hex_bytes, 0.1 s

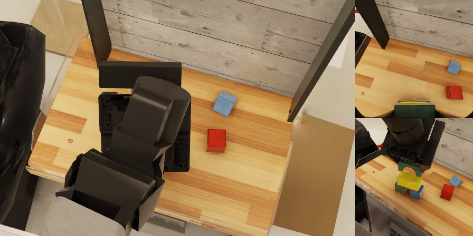R -40 656 215, 2 76 65, 100 -1 -3, 61. Camera 753, 0 93 36, 100 0 0

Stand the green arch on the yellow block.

7FA7FE801800800800402
